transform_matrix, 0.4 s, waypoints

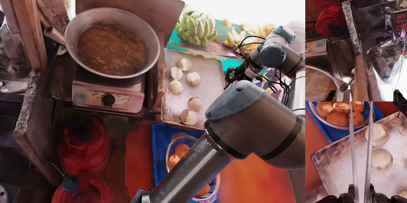R 644 -439 167, -20 13 -97, 37 93 5, 25. L 372 369 439, 48 0 -88, 0 100 0, 88. Camera -15 -12 912, 53 -12 -84, 19 -95 26
right matrix: -0.908 0.367 -0.202 0.644 0.346 0.929 0.132 -0.439 0.236 0.050 -0.970 0.167; gripper: 0.025
left matrix: -0.876 0.003 0.482 0.372 0.003 1.000 0.000 0.369 -0.482 0.002 -0.876 0.439; gripper: 0.088

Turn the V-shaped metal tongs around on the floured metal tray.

right matrix: -0.636 0.765 -0.103 0.622 0.753 0.644 0.134 -0.456 0.169 0.008 -0.986 0.150
